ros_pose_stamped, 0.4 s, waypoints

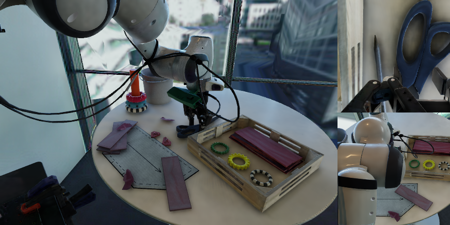R 727 58 12, 0 0 -100, 0 100 0, 51. Camera 202 -431 463, 54 69 -47, 78 -62 -1
pose: {position: {x: 0.7269, y: 0.0582, z: 0.0125}, orientation: {x: -0.002, y: 1.000, z: 0.001, w: 0.000}}
gripper: {position: 0.0513}

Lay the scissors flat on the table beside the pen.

pose: {position: {x: 0.7254, y: 0.0595, z: 0.0135}, orientation: {x: -0.001, y: 1.000, z: 0.001, w: -0.002}}
gripper: {position: 0.0644}
